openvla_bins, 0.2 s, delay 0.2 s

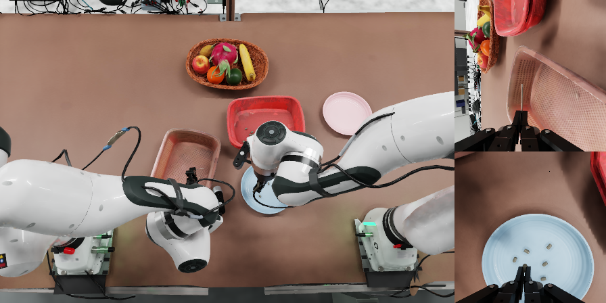R 124 108 986, 4 43 90, 46 -81 36, 5. L -116 68 948, -9 -56 82, 7 82 57, 4. Camera 1049, 0 -35 -94

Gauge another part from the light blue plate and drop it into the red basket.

109 118 122 117 119 111 0 128 128 128 128 128 128 0
